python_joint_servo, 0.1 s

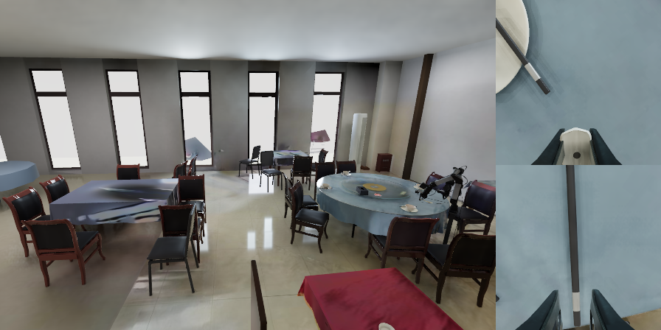R joints 75 117 73 -45 7 80, 118 -53 -19, 12 -1 -99, -9 -100 0, 22. L joints 4 89 50 -29 3 -6, 333 418 47, 38 -2 -93, 16 -98 8, 16. Camera 17 3953 1235, 67 -69 -25, -72 -70 0
right.servo_j([1.301, 2.046, 1.282, -0.780, 0.122, 1.388])
right.gripper.move(0.022)
left.servo_j([0.077, 1.546, 0.870, -0.510, 0.048, -0.109])
left.gripper.move(0.016)

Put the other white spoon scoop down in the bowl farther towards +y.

right.servo_j([1.302, 2.071, 1.273, -0.747, 0.148, 1.388])
left.servo_j([0.235, 1.639, 1.046, -0.463, -0.067, -0.234])
left.gripper.move(0.000)
